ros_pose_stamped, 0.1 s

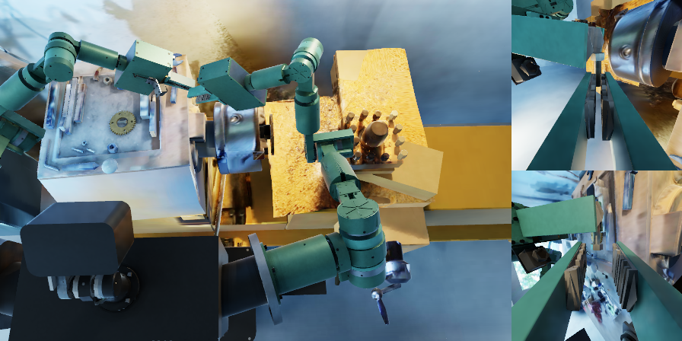R 419 -89 455, 15 81 -57, -6 -57 -82, 22. L 453 -68 453, 0 -82 -58, 1 58 -82, 5. Camera -82 -213 1308, 33 -2 -94, -3 -100 1
right_pose: {position: {x: 0.4194, y: -0.0894, z: 0.4550}, orientation: {x: -0.884, y: 0.064, z: -0.054, w: 0.461}}
right_gripper: {position: 0.0223}
left_pose: {position: {x: 0.4534, y: -0.0683, z: 0.4529}, orientation: {x: 0.004, y: 0.888, z: -0.460, w: 0.004}}
left_gripper: {position: 0.0053}

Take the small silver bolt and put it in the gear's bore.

right_pose: {position: {x: 0.4205, y: -0.1150, z: 0.4678}, orientation: {x: -0.884, y: 0.063, z: -0.056, w: 0.461}}
right_gripper: {position: 0.0220}
left_pose: {position: {x: 0.4522, y: -0.0627, z: 0.4538}, orientation: {x: 0.005, y: 0.890, z: -0.456, w: 0.003}}
left_gripper: {position: 0.0000}
